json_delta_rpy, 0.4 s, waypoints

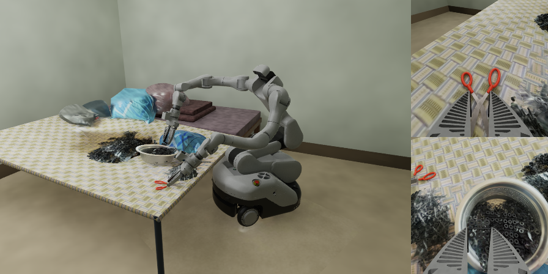R 659 -189 141, 36 18 -92, 43 -90 0, 47. L 732 201 22, 69 -20 -69, -28 -96 0, 39. Camera 1015 1628 841, -32 -88 -34, -94 34 0

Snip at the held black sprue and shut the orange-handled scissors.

{"right": {"position": {"x": 0.2, "y": -0.8, "z": -0.2}, "rotation": {"roll": -0.1, "pitch": 0.3, "yaw": -0.4}, "grip": 0.31}, "left": {"position": {"x": 1.3, "y": -1.1, "z": -3.0}, "rotation": {"roll": 0.1, "pitch": 0.3, "yaw": 0.4}, "grip": 0.33}}
